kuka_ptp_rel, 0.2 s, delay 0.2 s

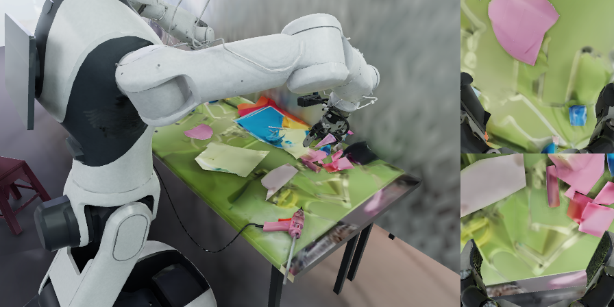R joints 30 -46 -49 -71 -11 -53 26, 509 -289 143, 8 36 -93, 98 -22 0, 120. L joints -29 -57 58 -69 109 -36 68, 425 293 141, -31 -21 -93, -55 84 0, 120. Camera -239 -754 636, 53 65 -54, 77 -63 -1

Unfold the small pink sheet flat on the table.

END
